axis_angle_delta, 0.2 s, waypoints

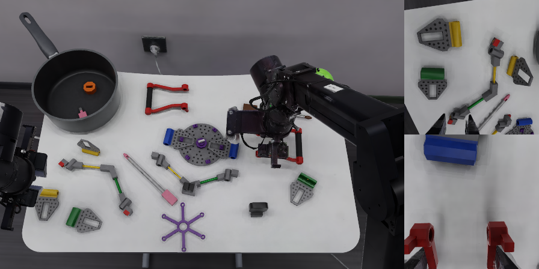R 367 -175 53, 0 -1 -100, 100 -9 0, 52. L 242 272 154, 21 -4 -98, 97 -14 21, 15. Camera 19 -13 841, 42 -2 -91, 0 -100 2

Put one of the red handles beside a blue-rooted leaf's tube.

right position: -0.5 4.2 -0.1; rotation: 0.03 0.02 -1.00 5.6; gripper: 1.1
left position: 0.0 0.0 0.0; rotation: -0.16 -0.29 -0.95 0.2; gripper: 1.6
